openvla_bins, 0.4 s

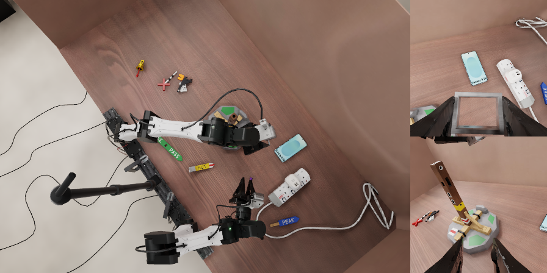R 158 175 1170, 14 -93 33, 92 25 30, 24. L 217 13 1112, 76 5 65, 21 93 -32, 43. Camera 1406, 0 -15 -99

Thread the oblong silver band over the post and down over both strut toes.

128 128 128 128 128 128 64 98 106 116 124 116 102 84
